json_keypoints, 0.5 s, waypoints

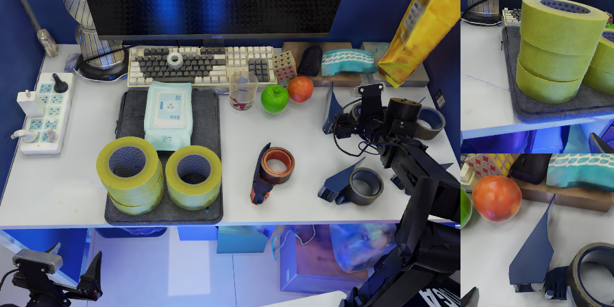R 467 -456 123, 83 4 -55, 4 -100 0, 59. L 235 209 124, 87 -43 -24, -40 -90 15, 88. Camera -14 -3 858, 49 -15 -86, -20 -98 6
{"right": {"points": [366.8, -460.2, 189.6, 464.8, -416.5, 123.0, 468.3, -495.2, 123.1]}, "left": {"points": [130.5, 259.8, 151.9, 213.7, 160.0, 131.6, 256.9, 257.4, 115.6]}}

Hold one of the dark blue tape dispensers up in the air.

{"right": {"points": [378.5, -462.4, 154.4, 475.1, -414.6, 88.1, 481.1, -494.6, 87.6]}, "left": {"points": [130.5, 259.9, 151.9, 213.7, 160.0, 131.6, 257.0, 257.4, 115.6]}}
